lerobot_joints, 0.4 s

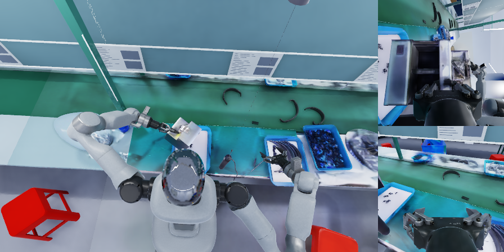R joints -142 49 110 120 54 -31 -49, 296 -472 283, 76 30 -58, 35 -93 -2, 102. L joints 128 44 -49 -95 -130 37 64, 375 69 271, -21 -94 -28, -16 -24 96, 26. Camera -150 -18 1402, 46 1 -89, 5 -100 1
{"right_j1.pos": -142.5, "right_j2.pos": 48.8, "right_j3.pos": 110.3, "right_j4.pos": 120.4, "right_j5.pos": 54.4, "right_j6.pos": -31.1, "right_j7.pos": -49.2, "right_grip.pos": 100, "left_j1.pos": 127.5, "left_j2.pos": 43.8, "left_j3.pos": -48.7, "left_j4.pos": -94.9, "left_j5.pos": -130.1, "left_j6.pos": 37.0, "left_j7.pos": 63.5, "left_grip.pos": 26}

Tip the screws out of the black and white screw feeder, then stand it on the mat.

{"right_j1.pos": -142.5, "right_j2.pos": 48.8, "right_j3.pos": 110.3, "right_j4.pos": 120.4, "right_j5.pos": 54.4, "right_j6.pos": -31.1, "right_j7.pos": -49.2, "right_grip.pos": 100, "left_j1.pos": 117.8, "left_j2.pos": 49.1, "left_j3.pos": -40.4, "left_j4.pos": -92.1, "left_j5.pos": -121.8, "left_j6.pos": 36.9, "left_j7.pos": 64.7, "left_grip.pos": 0}
